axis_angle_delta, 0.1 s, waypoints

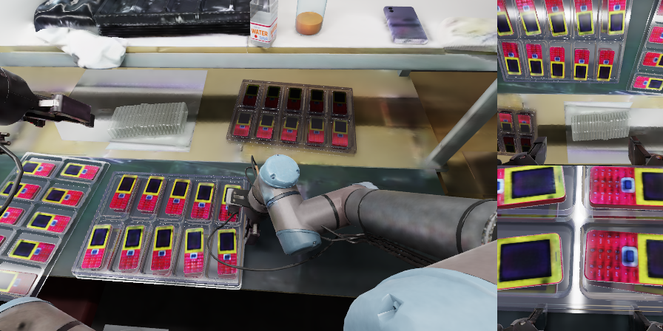R 359 50 7, 0 26 -97, 100 0 0, 88. L 379 363 415, 48 1 -88, 0 100 0, 88. Camera 65 -3 754, 56 7 -83, 7 -100 -4

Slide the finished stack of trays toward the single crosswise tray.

right position: 0.2 1.2 0.2; rotation: -0.56 -0.32 0.77 0.2
